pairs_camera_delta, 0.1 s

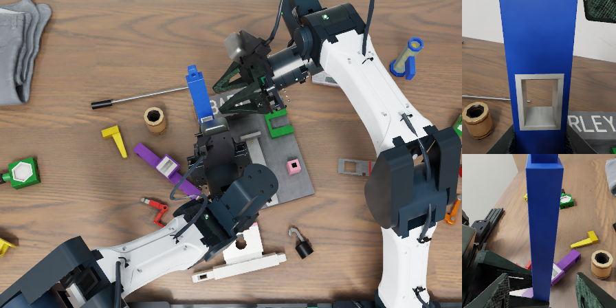R -13 -94 748, -90 39 20, -23 -82 53, 45. L -37 -43 807, -24 -81 53, 96 -27 2, 26. Camera 925, 0 -33 -95

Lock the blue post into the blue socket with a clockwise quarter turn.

R: position x=-9 y=+6 z=+6 rotation rx=-0.5 ry=-0.5 rz=-0.2 grip=-1 | L: position x=+0 y=+0 z=+0 grip=-26
